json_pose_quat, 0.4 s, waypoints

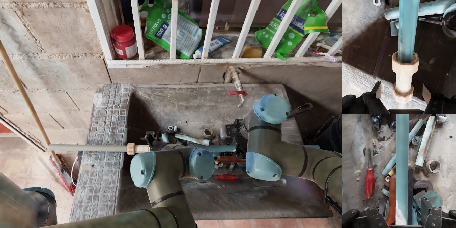R 385 -252 175, 13 0 -99, 99 0 13, 63. L 377 83 176, 43 54 -73, -86 1 -51, 70. Camera 78 2 892, 53 -2 -85, -2 -100 2
{"right": {"position": [0.385, -0.252, 0.175], "rotation": [0.046, 0.706, 0.705, 0.049], "gripper": 0.063}, "left": {"position": [0.377, 0.083, 0.176], "rotation": [0.371, -0.704, 0.606, 0.011], "gripper": 0.070}}

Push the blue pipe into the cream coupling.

{"right": {"position": [0.386, -0.252, 0.201], "gripper": 0.062}, "left": {"position": [0.374, 0.080, 0.200], "rotation": [0.370, -0.705, 0.606, 0.010]}}
